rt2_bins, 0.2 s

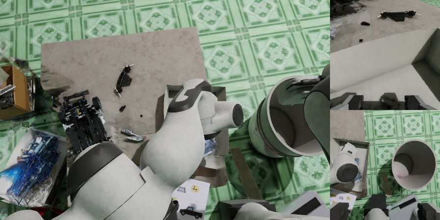R 317 -357 439, 1 -2 -100, 1 -100 2, 78. L 420 -83 41, 29 54 -79, 88 -48 -1, 46. Camera 150 -1 989, 29 -2 -96, -8 -100 0

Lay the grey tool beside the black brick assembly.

0 128 128 128 128 128 128 1 130 129 123 128 128 128 97
